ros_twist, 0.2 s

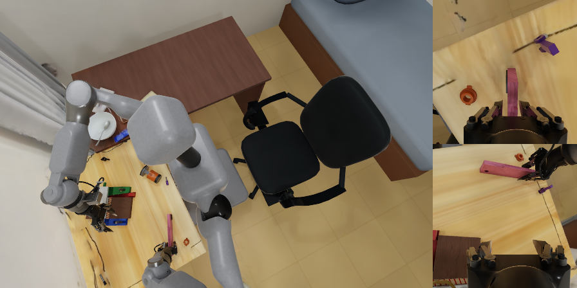R 431 57 180, -6 45 -89, 29 86 42, 72. L 268 250 -6, -9 -24 -97, 95 -32 -1, 27. Camera -7 210 1188, -13 -28 -95, -90 43 0

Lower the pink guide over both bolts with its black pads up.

right_twist: {linear: {x: 0.000, y: 0.000, z: 0.000}, angular: {x: 0.00, y: 0.00, z: 0.00}}
right_gripper: {position: 0.072}
left_twist: {linear: {x: 0.000, y: 0.001, z: 0.000}, angular: {x: -0.04, y: 0.01, z: -0.01}}
left_gripper: {position: 0.000}
